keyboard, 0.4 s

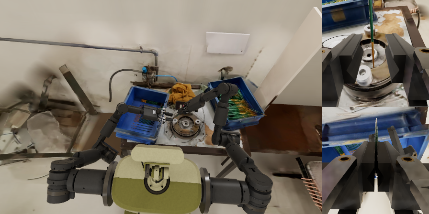R 136 976 640, -54 83 13, -35 -8 -93, 2. L 77 1052 640, 93 38 2, -2 9 -100, 25. Camera 1252, 1 82 57, 100 -1 0

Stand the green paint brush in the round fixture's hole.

R> d35 f18 w21 k3 q1 l17 x2 L> a49 r21 s2 z21
